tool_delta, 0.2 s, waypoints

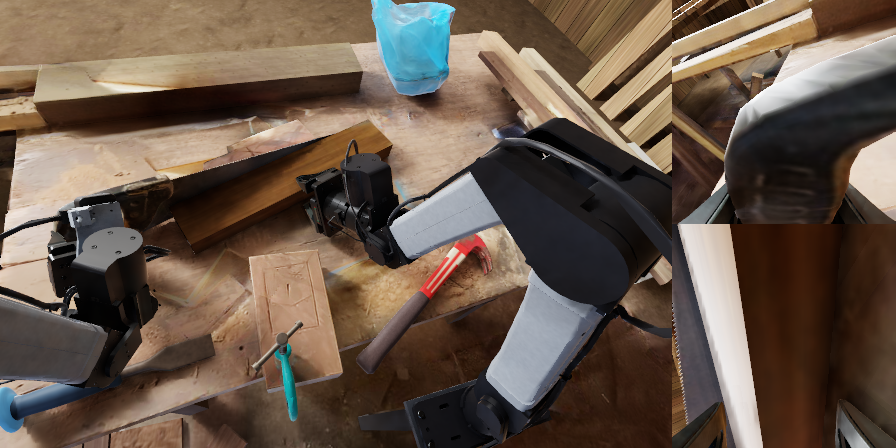R 14 533 383, -57 52 63, 29 85 -44, 54. L -326 497 249, -71 24 66, 69 44 58, 44. Camera 567, 11 85 51, 99 -13 0

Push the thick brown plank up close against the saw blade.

R498478489506500497501 L500502501502500511456
